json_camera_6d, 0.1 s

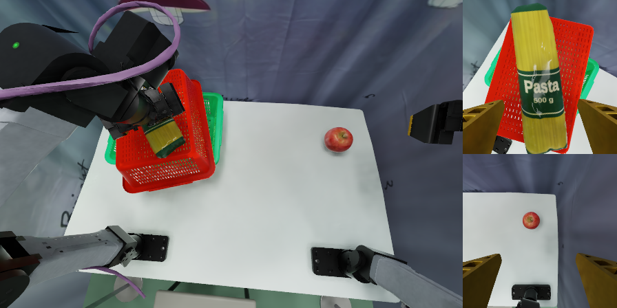R 385 -49 331, 5 -12 99, 100 5 -4, 93. L -183 -91 406, -21 -13 97, 90 -42 14, 93. Camera 612, -3 -34 -94
{"right": {"position": [0.385, -0.049, 0.331], "rotation": [0.048, -0.991, -0.127, 0.998, 0.054, -0.045], "gripper": 0.093}, "left": {"position": [-0.183, -0.091, 0.406], "rotation": [-0.392, -0.897, -0.207, 0.895, -0.423, 0.139], "gripper": 0.093}}

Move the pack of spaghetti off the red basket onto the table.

{"right": {"position": [0.385, -0.049, 0.331], "rotation": [0.048, -0.991, -0.127, 0.998, 0.054, -0.045], "gripper": 0.093}, "left": {"position": [-0.189, -0.097, 0.400], "rotation": [-0.461, -0.840, -0.287, 0.843, -0.516, 0.155], "gripper": 0.093}}
